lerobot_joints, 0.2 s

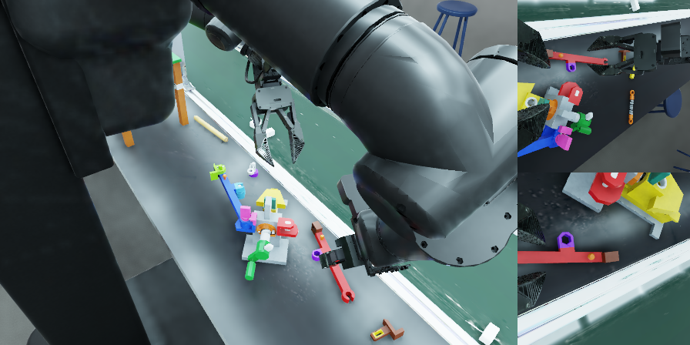R joints -26 -73 83 -98 -27 3 16, 244 -287 39, 17 47 -87, 95 -33 0, 34. L joints -44 37 -82 -116 17 34 -40, 231 -99 183, -24 -67 -70, -94 33 0, 44. Camera -169 -601 717, 42 62 -66, 83 -56 0
{"right_j1.pos": -25.7, "right_j2.pos": -73.2, "right_j3.pos": 83.0, "right_j4.pos": -98.4, "right_j5.pos": -27.4, "right_j6.pos": 3.3, "right_j7.pos": 15.7, "right_grip.pos": 36, "left_j1.pos": -44.2, "left_j2.pos": 37.1, "left_j3.pos": -81.6, "left_j4.pos": -115.8, "left_j5.pos": 17.2, "left_j6.pos": 33.7, "left_j7.pos": -39.7, "left_grip.pos": 47}

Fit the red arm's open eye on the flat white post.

{"right_j1.pos": -25.6, "right_j2.pos": -71.4, "right_j3.pos": 83.1, "right_j4.pos": -96.7, "right_j5.pos": -27.1, "right_j6.pos": 3.4, "right_j7.pos": 15.4, "right_grip.pos": 36, "left_j1.pos": -44.2, "left_j2.pos": 37.1, "left_j3.pos": -81.6, "left_j4.pos": -115.8, "left_j5.pos": 17.2, "left_j6.pos": 33.7, "left_j7.pos": -39.7, "left_grip.pos": 47}
